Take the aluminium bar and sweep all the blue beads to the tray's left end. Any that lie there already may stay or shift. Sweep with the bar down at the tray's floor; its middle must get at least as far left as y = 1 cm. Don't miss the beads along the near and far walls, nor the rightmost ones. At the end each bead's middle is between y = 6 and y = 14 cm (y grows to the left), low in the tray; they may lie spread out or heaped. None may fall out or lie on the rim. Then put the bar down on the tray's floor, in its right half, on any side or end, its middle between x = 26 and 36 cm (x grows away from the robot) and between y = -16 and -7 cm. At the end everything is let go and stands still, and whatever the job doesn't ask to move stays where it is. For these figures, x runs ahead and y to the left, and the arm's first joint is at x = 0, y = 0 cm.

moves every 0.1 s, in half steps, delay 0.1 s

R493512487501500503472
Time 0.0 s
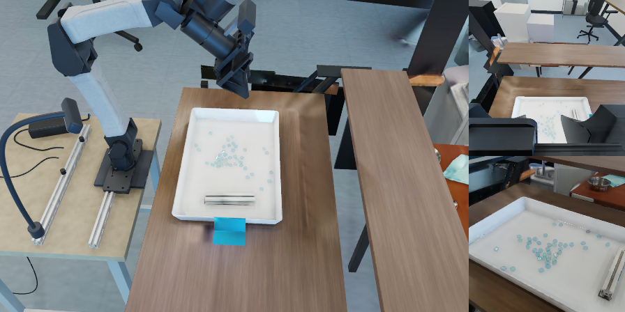C547 R509649440576565495495499400073

R488522476501500507472
R476542459501498512485
R468562448500494518507
R467570454499492520500
R467576456500488522500
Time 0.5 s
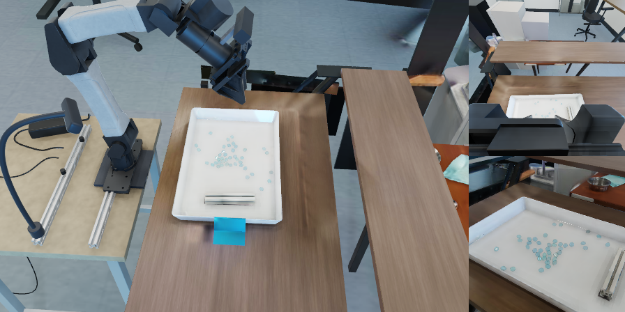C547 R506651432574567493491500400046

R463580454501488523500
R463578454501488523500
R460580455501486523500
R460582455503486524500
R461584457503486524500
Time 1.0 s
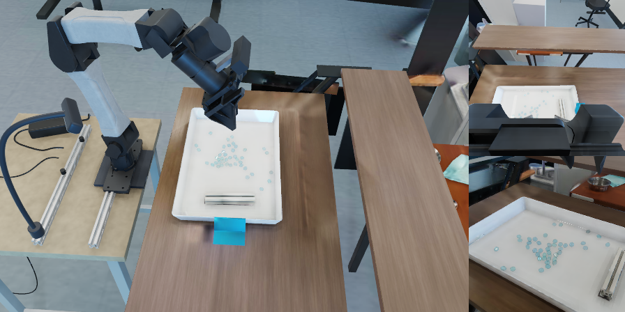C547 R500662419567574494492498400046

R462588456505486525500
R463594454506486528500
R462592456506488528500
R464588461507488526500
R467580467506488523500
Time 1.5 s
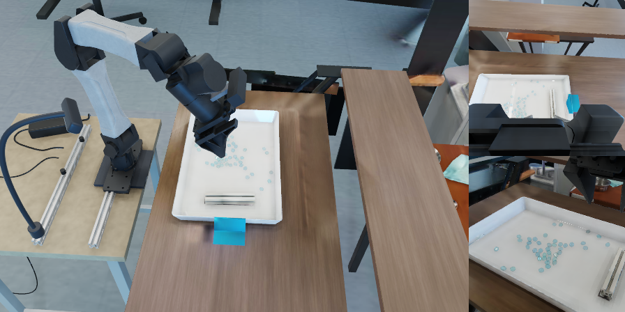C547 R494672408560580495495498400046

R469574473507490522500
R472568481508490520500
R473562486509492518500
R478554495508492515500
R479554498509492514500
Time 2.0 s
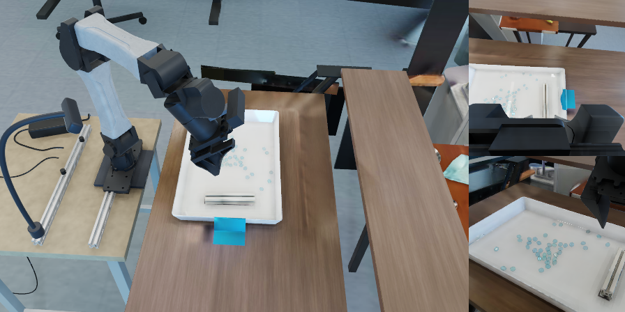C547 R492677402556583496497497400046

R478552500511494514500
R479554498511496514500
R479554498510496516500
R479554498510496516500
R479552498511496514500
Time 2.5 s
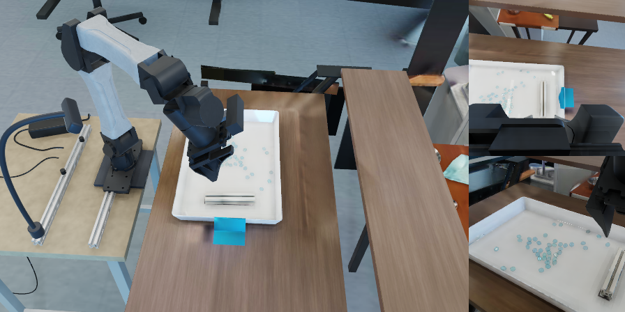C547 R490679400554584496499497400046

R479548501511496514500
R483544507510496512500
R484542510510496512500
R485540512510496512500
R486540511510496512500
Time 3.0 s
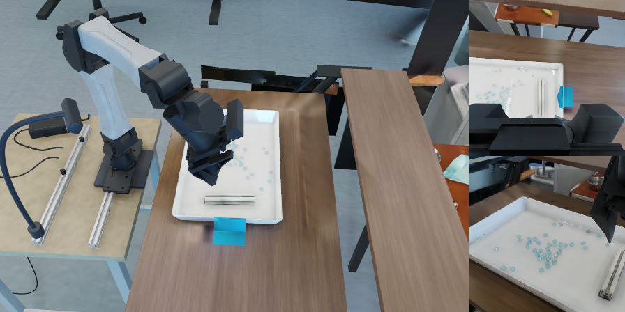C547 R490680398553585496499496400046

R486540511510496512500
R486534509509498509500
R490520506506498505500
R496506503
hold
